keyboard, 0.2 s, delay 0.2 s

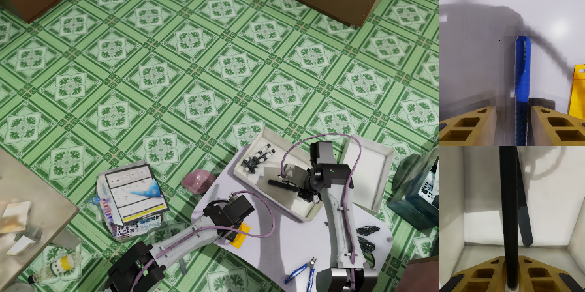R 276 943 289, 1 99 16, 46 -14 88, 8. L 20 1048 200, 8 98 18, 85 3 -52, 27. Camera 1321, 0 91 42, 100 0 0

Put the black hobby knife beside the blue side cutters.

R> a5 r2 s26 k2 q5 x3 L> d1 r6
